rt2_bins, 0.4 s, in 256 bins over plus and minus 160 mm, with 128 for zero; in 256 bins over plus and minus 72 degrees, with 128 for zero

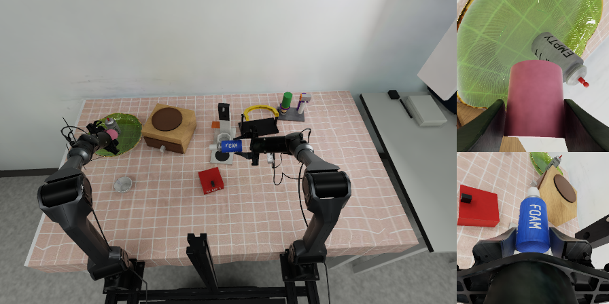R 389 -113 164, 34 81 -49, 81 2 59, 46. L 491 397 125, 72 5 -69, 52 63 58, 45. Camera -158 -44 950, 55 -3 -83, -6 -100 0

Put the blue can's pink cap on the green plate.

0 128 128 128 128 128 128 170 146 135 103 84 138 155 169
